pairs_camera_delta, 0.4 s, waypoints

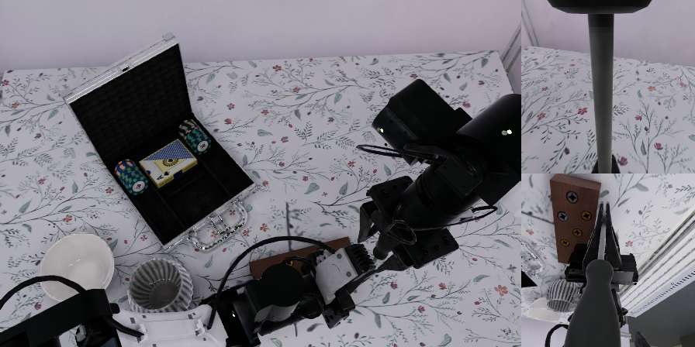R 144 98 605, -32 57 76, 45 80 -41, 41. L 166 151 735, 91 -25 33, 39 80 -45, 4. Camera 811, -2 -50 -87

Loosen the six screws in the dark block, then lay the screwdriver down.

R: position x=+18 y=+1 z=+25 rotation rx=+6.0 ry=+15.6 rz=-3.3 grip=+1 | L: position x=+1 y=-1 z=-2 rotation rx=+1.3 ry=+0.1 rz=+0.5 grip=-4
